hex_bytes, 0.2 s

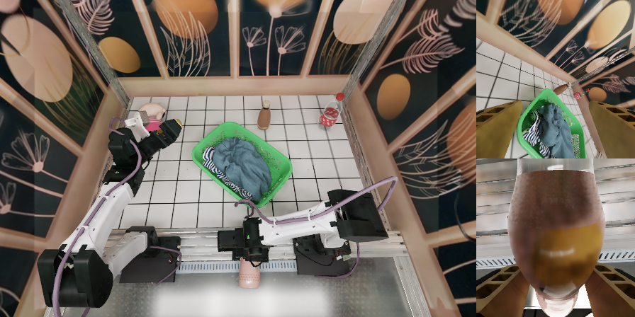R 40 812 75, 0 99 -16, 100 -1 -5, 62. L -226 577 452, 48 19 86, 66 -72 -21, 92. Camera 849, 0 87 50, 100 0 0

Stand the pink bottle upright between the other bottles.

7E88406F07BB8267E9C49800800800800800800004
